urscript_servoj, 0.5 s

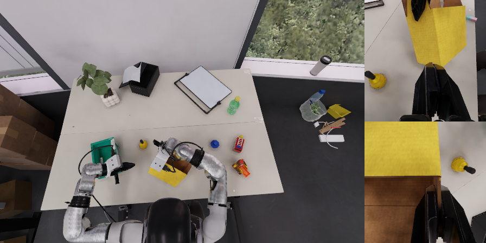R joints -98 -27 63 18 1 0 81, 305 63 172, 11 33 -94, 42 84 34, 2. L joints -3 90 12 -6 -60 16 -71, 247 182 194, 24 -80 -55, -96 -29 2, 0. Camera 69 -32 1002, 43 -1 -90, -2 -100 0
servoj([-1.7137, -0.4633, 1.1064, 0.3128, 0.0164, 0.0021, 1.4183]) # right
rq_move(248) # right
servoj([-0.0494, 1.5703, 0.2054, -0.1047, -1.0485, 0.2851, -1.2473]) # left
rq_move(255) # left

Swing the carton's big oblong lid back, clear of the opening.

servoj([-1.8765, -0.3767, 1.3052, 0.1719, -0.0995, -0.0293, 1.3528]) # right
rq_move(255) # right
servoj([-0.0534, 1.5705, 0.2021, -0.0972, -1.0495, 0.2874, -1.2410]) # left
